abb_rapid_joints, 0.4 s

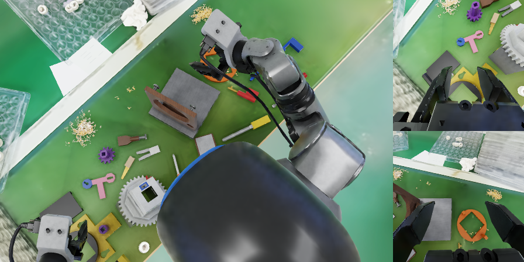R joints -16 -23 -19 -37 6 77 34, 297 -205 151, 76 22 -62, 27 -96 -1, 82. L joints 4 49 22 -16 6 33 -69, 222 252 89, 42 -39 -82, -77 -63 -9, 41. Camera 91 14 765, 14 -13 -98, -69 -72 0
T_ROB_R: MoveAbsJ [-15.6,-22.8,-19.1,-36.7,6.0,77.2,33.6], vmax, fine, tool0;
T_ROB_R: g_MoveTo 81.8;
T_ROB_L: MoveAbsJ [4.0,48.6,21.7,-16.4,6.3,32.7,-68.9], vmax, fine, tool0;
T_ROB_L: g_MoveTo 40.8;

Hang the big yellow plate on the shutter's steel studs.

T_ROB_L: MoveAbsJ [7.9,56.8,21.0,-6.1,7.0,11.0,-75.3], vmax, fine, tool0;
T_ROB_L: g_MoveTo 40.7;
